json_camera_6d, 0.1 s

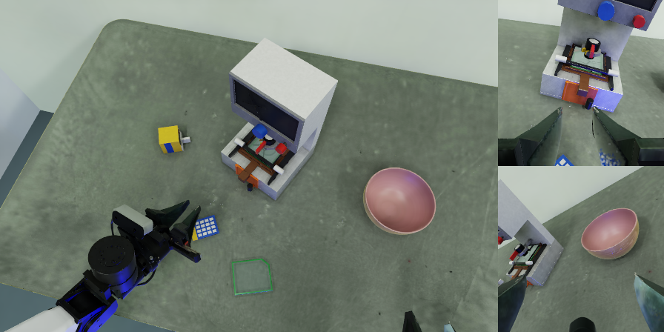R 271 239 535, 0 -74 67, 83 38 41, 88. L -110 81 676, 56 -57 60, 83 36 -43, 25. Camera 787, -1 -42 -91
{"right": {"position": [0.271, 0.239, 0.535], "rotation": [0.560, -0.552, -0.618, 0.829, 0.376, 0.415], "gripper": 0.088}, "left": {"position": [-0.110, 0.081, 0.676], "rotation": [-0.030, -0.740, -0.672, 0.829, 0.357, -0.430], "gripper": 0.025}}

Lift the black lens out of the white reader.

{"right": {"position": [0.271, 0.239, 0.535], "rotation": [0.560, -0.552, -0.618, 0.829, 0.376, 0.415], "gripper": 0.088}, "left": {"position": [-0.072, 0.046, 0.698], "rotation": [0.038, -0.673, -0.739, 0.818, 0.446, -0.363], "gripper": 0.024}}
